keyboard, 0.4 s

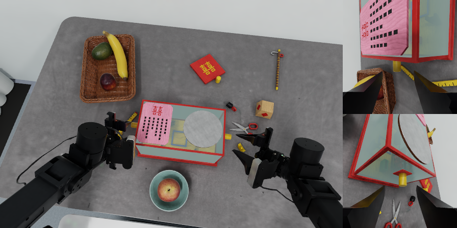R 206 645 170, -64 51 58, 9 -70 71, 51. L -131 638 207, 39 68 62, -10 70 -71, 50. Camera 765, 0 92 38, 100 0 0

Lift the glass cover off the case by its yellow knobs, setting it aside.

R> a21 f17 w22 x1 L> d14 f22 w22
